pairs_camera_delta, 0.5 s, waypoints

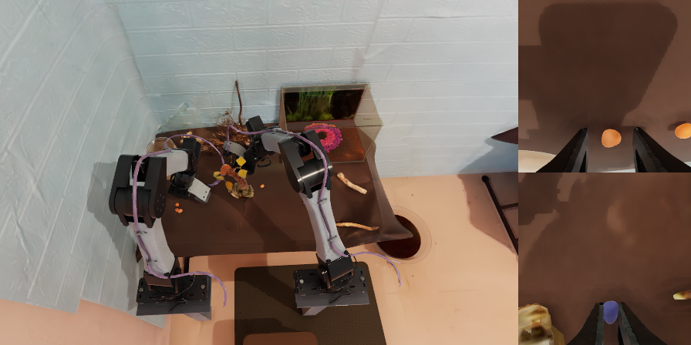R -93 -6 1068, -67 46 58, 14 -69 71, 9. L -276 67 1035, -33 42 85, -27 82 -51, 30. Camera 930, -2 -52 -85

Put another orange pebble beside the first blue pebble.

R: position x=+0 y=+3 z=+0 rotation rx=-0.7 ry=-0.6 rz=+0.0 grip=-6 | L: rotation rx=+0.5 ry=-0.3 rz=-0.1 grip=-1
